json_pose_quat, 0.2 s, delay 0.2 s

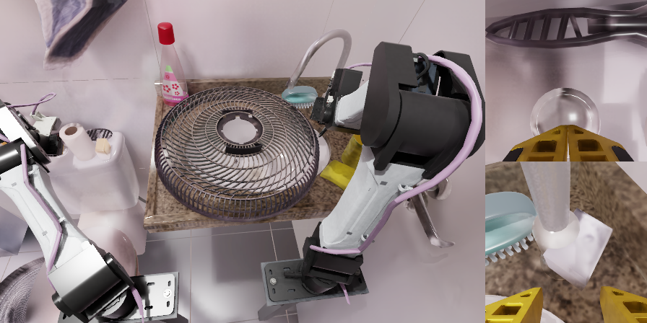R 428 -342 59, 72 -32 -61, -40 -92 1, 40. L 501 524 -142, 43 2 -90, -5 -100 -5, 0. Camera -87 0 553, 58 -11 -81, -11 -99 6
{"right": {"position": [0.428, -0.342, 0.059], "rotation": [0.094, 0.879, -0.181, 0.430], "gripper": 0.040}, "left": {"position": [0.501, 0.524, -0.142], "rotation": [0.017, -0.975, 0.029, -0.220], "gripper": 0.000}}

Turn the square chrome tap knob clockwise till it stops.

{"right": {"position": [0.433, -0.343, 0.066], "rotation": [0.095, 0.874, -0.175, 0.443]}, "left": {"position": [0.499, 0.522, -0.153], "rotation": [0.012, -0.976, 0.034, -0.215]}}
